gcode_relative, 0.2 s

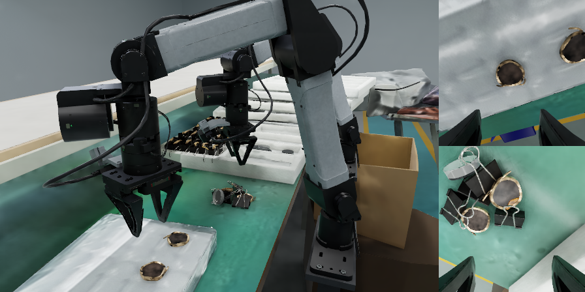R 261 40 102, -2 0 -100, 60 -80 -2, 64. L 275 441 131, -2 0 -100, -34 -94 0, 50. Camera 1 836 411, 34 -88 -32, -93 -36 -1

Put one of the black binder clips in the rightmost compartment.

T1 G91 G1 X0.4 Y1.8 Z-12.2 A-0.1 B-0.2 C0.3 S59.2
T2 G91 G1 X0.0 Y0.0 Z0.0 A0.0 B0.0 C0.0 S48.9
